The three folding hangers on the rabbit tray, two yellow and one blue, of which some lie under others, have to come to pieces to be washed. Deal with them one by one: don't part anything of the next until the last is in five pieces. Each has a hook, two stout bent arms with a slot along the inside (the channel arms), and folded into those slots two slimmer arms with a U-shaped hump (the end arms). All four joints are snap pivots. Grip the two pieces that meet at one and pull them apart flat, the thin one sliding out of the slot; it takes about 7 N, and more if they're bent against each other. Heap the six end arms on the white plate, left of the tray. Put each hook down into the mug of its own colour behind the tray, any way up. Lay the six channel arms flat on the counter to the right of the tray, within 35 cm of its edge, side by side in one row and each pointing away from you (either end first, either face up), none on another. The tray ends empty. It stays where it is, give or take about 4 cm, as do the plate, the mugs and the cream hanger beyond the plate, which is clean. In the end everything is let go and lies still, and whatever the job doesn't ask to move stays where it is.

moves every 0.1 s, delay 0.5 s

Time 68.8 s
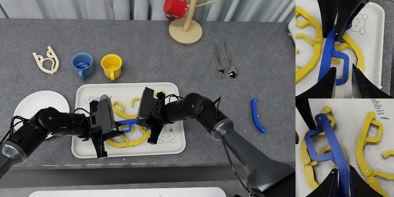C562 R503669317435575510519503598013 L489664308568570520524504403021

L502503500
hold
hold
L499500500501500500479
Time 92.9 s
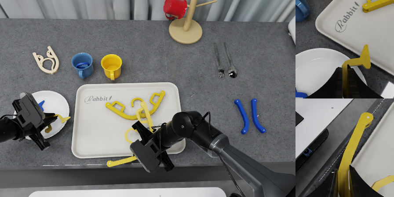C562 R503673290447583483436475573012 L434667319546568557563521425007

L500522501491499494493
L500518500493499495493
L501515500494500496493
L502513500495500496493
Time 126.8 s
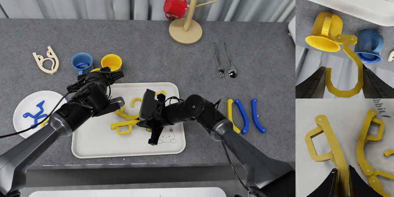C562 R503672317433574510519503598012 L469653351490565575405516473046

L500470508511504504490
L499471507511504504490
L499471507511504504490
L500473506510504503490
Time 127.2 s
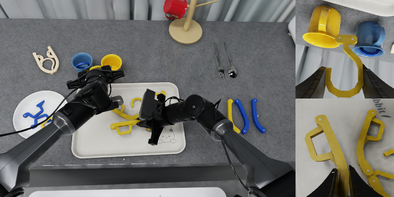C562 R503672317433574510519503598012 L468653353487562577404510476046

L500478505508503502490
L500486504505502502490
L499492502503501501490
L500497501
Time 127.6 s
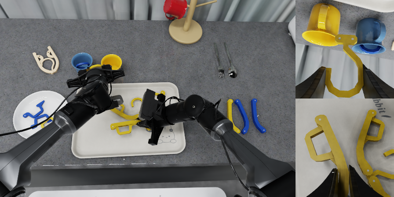C562 R503672317433574510519503598012 L468652354487561578403508477046

hold
hold
hold
hold
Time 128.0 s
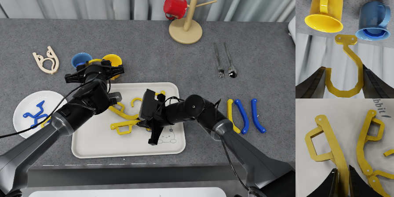C562 R503672317433574510519503598012 L468646356488555583402508480046

L505502509
L509503517500499499490
L514505527501498499490
L516509531501497499490
L517511533
L514511533501497499490
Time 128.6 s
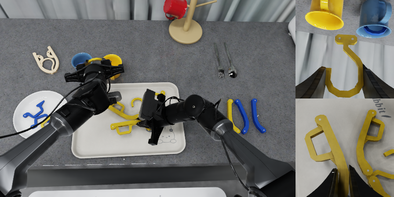C562 R503672317433574510519503598012 L469645356488554583402508481046

L507520525499497501490
L502526517497497503490
L498521510497498503490
L495517505497498503490
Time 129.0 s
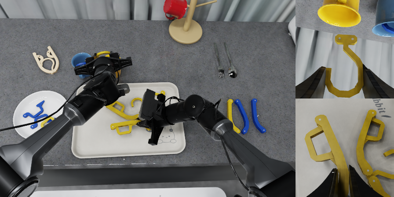C562 R503672317433574510519503598012 L475646364489552585402510481046

L493513502497498502490
L493513501497498502490
L493510501497498502490
L493510500497498502490
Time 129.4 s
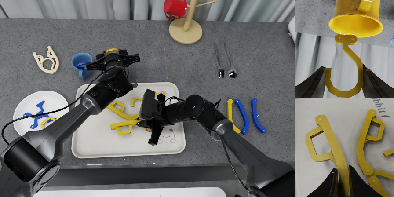C562 R503672317433574510519503598012 L480654372487554583402508480046

L493509499497498502490
L492509499497498502490
L492507499498498502490
L492508498498498502490
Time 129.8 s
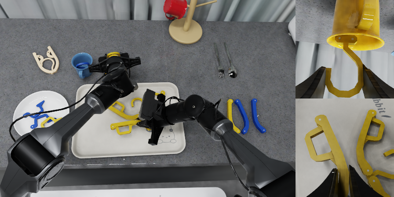C562 R503672317433574510519503598012 L480660373486556582402505480046

L492509498497498502490
L493509499497498502490
L493506499
L493503499
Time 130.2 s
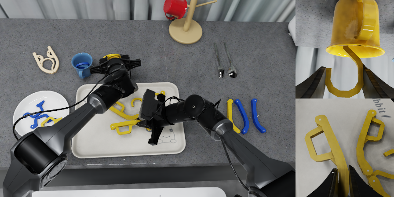C562 R503672317433574510519503598012 L480662373485557581402504479046

L492500499
L493499498
L493499498
L492499498
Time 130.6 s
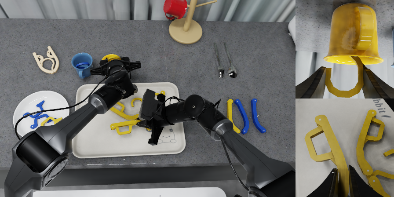C562 R503672317433574510519503598012 L480665373484558580402502479046

L493499499
L494499499
L497498499
L499497499
L500498499
hold
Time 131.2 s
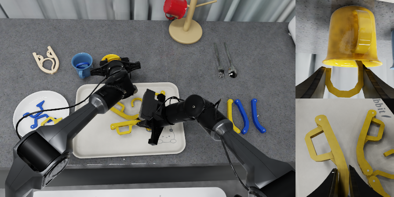C562 R503672317433574510519503598012 L479666373483559579402501479046

hold
hold
hold
L500500500500500500514
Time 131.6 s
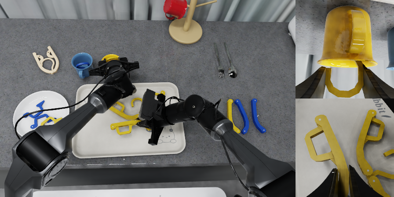C562 R503672317433574510519503598012 L478666373482559579403500478046

L500500500500500500512
L500500500500500500509
hold
hold
hold
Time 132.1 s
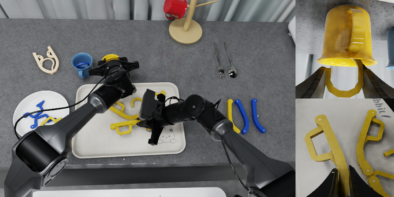C562 R503672317433574510519503598012 L478666373482559579403501477046

hold
hold
L501489495502501499500
L502478490503502497500
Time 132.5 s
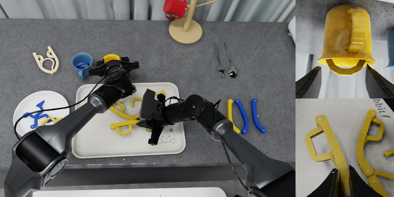C562 R503672317433574510519503598012 L478666373482559579403501477056

L503470481502502491500
L504468476501501486500
L506480474496500481500
L507493476493498479500
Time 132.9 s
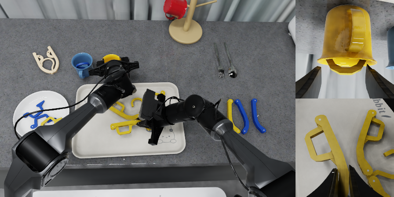C562 R503672317433574510519503598012 L478666373482559579403501477056

L506504478490497477500
L506508479490496477500
L505508480489495477464
L506507481489495476464
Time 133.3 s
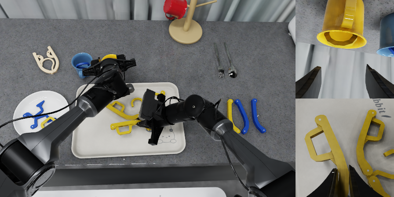C562 R503672317433574510519503598012 L476656367487559580403510477056

L507507481489495476478
L508508480489494476500
L510508480489493477500
L512508480488493476500
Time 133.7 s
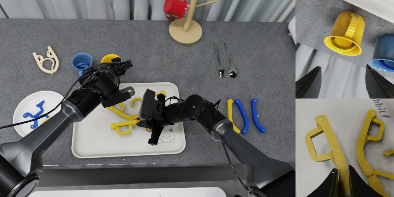C562 R503672317433574510519503598012 L477654358497569573409528470050

L513507481488492476500
L514507480487491476500
L515506480487490476500
L515506480486489476500
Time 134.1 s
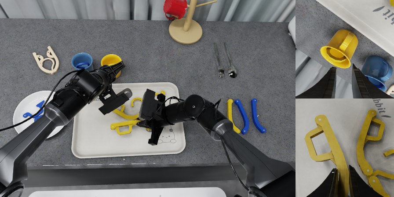C562 R503672317433574510519503598012 L476655350508576564420543459021

L515506480485488476500
L515506479485488477500
L516505479484488477500
L516505479484487477500
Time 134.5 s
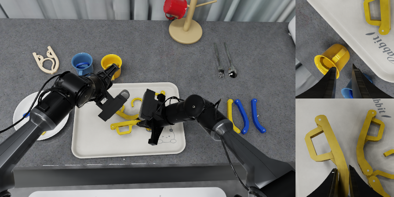C562 R503672317433574510519503598012 L476656342519581556434553446021

L516505479484487476500
L517505480483486476500
L517505481483486476500
L517505482483485476500
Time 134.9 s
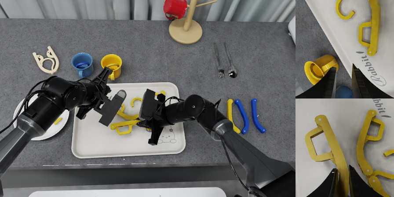C562 R503672317433574510519503598012 L477656334529583548452556432021

L517506483483485476500
L517506484482485476500
L516506485482485476500
L516506485481485476500
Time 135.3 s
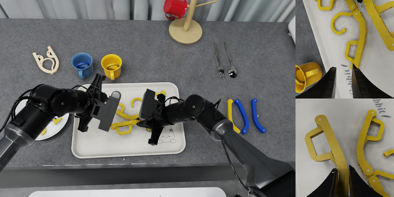C562 R503672317433574510519503598012 L478656325539583541472553420021

L515507485481484476500
L515507486481484476500
L515508488481484478500
L515508490480485479500
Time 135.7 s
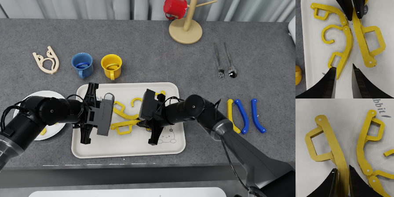C562 R503672317433574510519503598012 L480657317549580535492544410021

L517510495482488483500
L519510499484491486500
L519510502486493489500
L517509504487494490500
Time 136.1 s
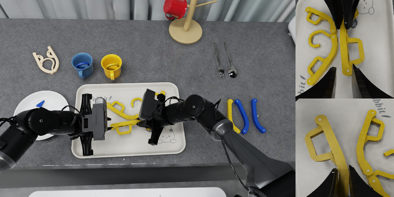C562 R503672317433574510519503598012 L481659310559574530510531405021

L518511504487495492500
L519512504487496493500
L519513504488496494500
L519512505488496493500
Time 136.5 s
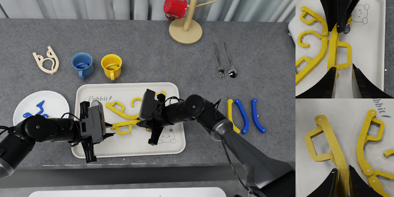C562 R503672317433574510519503598012 L482660306565571528521519404021

L518508505489496493500
L516506505490496493500
L514504504491496493500
L514503505491496493500
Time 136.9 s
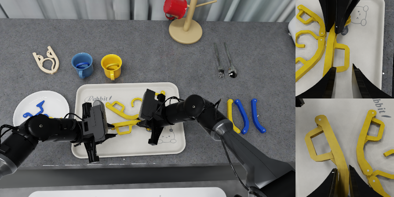C562 R503672317433574510519503598012 L484662306566571526522515404021

L514503505491496493500
L514503505492496493500
L512501503493496494500
L509498502495497495500
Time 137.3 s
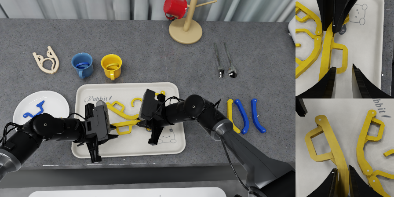C562 R503672317433574510519503598012 L485664306566572524522512403021

L506497501497498496500
L504497500498499497500
L502498499
hold
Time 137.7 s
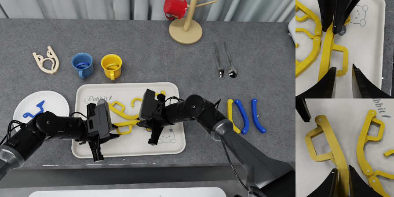C562 R503672317433574510519503598012 L486666307567571522524508403021

hold
hold
L503506501499501501500
L507511502497502502500
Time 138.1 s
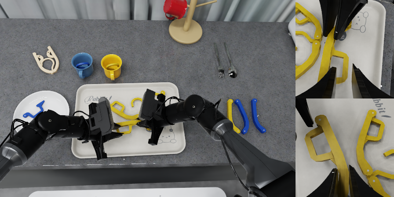C562 R503672317433574510519503598012 L488665307569569522526504404021

L509513502496503502500
L510512501497503502500
L509510501498503502500
L509509501498503502500
L505506500
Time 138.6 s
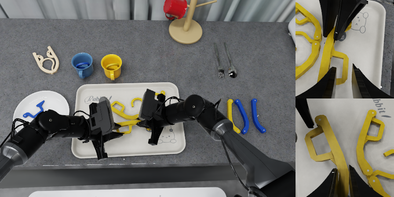C562 R503672317433574510519503598012 L489666308569569521526503403021

L502503499
hold
hold
L500499499500501500479
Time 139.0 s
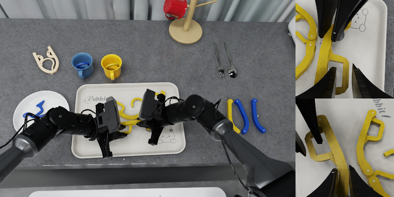C562 R503672317433574510519503598012 L492670309568572516523499403021

L500499499500501500479
L499499499500500500492
L499499499501500500494
L499499499500500500493
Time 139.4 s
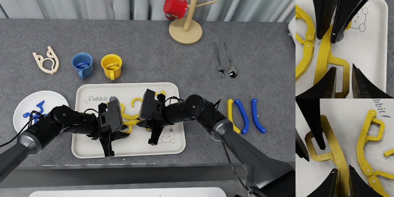C562 R503672317433574510519503598012 L493671309568572515523498403021

L499500499500500500493
R503500506501502499490 L498502497499500501493
R507500512503505499490 L496504495498500501493
R510500517504507499490 L495506493496500502493
R513500522505508498490 L494508491495501502493
R516499527506510498490 L493510488494501502493
R519499532508513498490 L492512486493501503493
R527499530507518498490 L482511488494499503493
R531498521505520498490 L475507494496497502493
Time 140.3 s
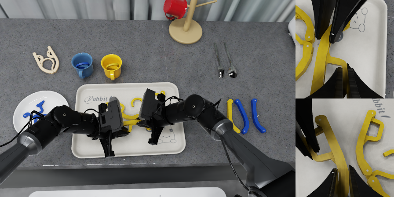C562 R503672318433574510519503598012 L493671309568572514522498403007

R536499507501522499490 L466501503500493500493
R541499503501524500490 L460498507502491499493
R531499504501518500490 L471499504502494499493
R532500504502518499490 L472499504502493499493
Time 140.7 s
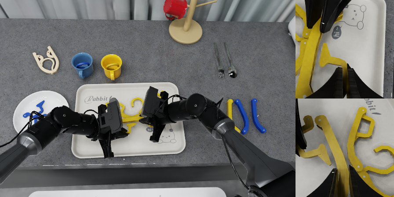C562 R506672322435574517525500597012 L492673307567573512522496403007

R536500504502521499490 L468498505502492499493
R530500504502517499490 L475499503501493499493
R532500505502519499490 L473500504501492499493
R537500505502521499490 L468500506502491499493
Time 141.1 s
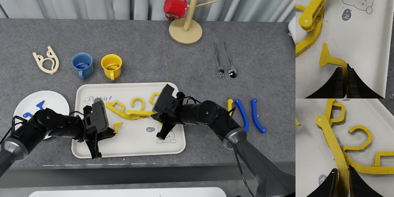C562 R517671325441574532546499589012 L481673308565574518531497405007

R531501506502518499490 L474501504501493499493
R534501506502519499490 L472500505502492499493
R538500506503522499490 L468500506502490498493
R532500507503518498490 L475500504501493498493
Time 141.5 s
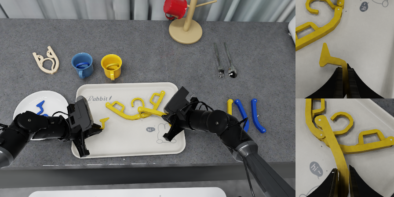C562 R526671324447574541561500579012 L471671311563573527539501408007

R534500507503519498490 L474500505501492498493
R539499507503521498490 L470500506502491499493
R533499508504517498490 L476501505501492499493
R535499508504519498490 L474501506501492499493
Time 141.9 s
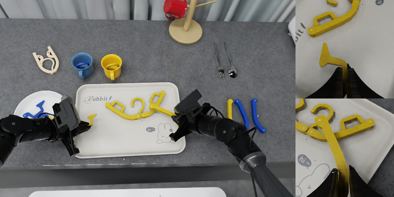C562 R535671323455574549575502566012 L461670313559572537548505412007

R540499508504521498490 L469500507501490498493
R533498509504518498490 L476501505501492498493
R535497509504518497490 L474501505501492498493
R539497508505520497490 L470500507502492498493
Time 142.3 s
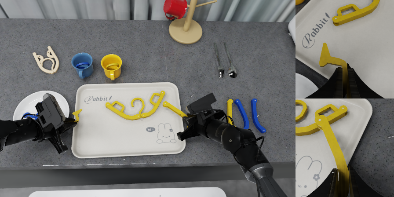C562 R544671322465575556587503549012 L450669315554570546557510418007

R533497508505516497490 L476501505501493498493
R535497508504517497490 L475501507501493498493
R539496508504520497490 L470500509501493498493
R533497508504516497490 L476500508500494498493
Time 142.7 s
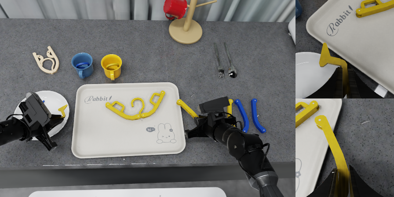C562 R553672322476576560595505531012 L440668318548569554565513425007

R535501507504517496490 L481509508497496496493
R535505506504516496490 L486518508494497494493
R530504507504514496490 L490518506494498494493
R522508509505508495490 L496517505494500494493
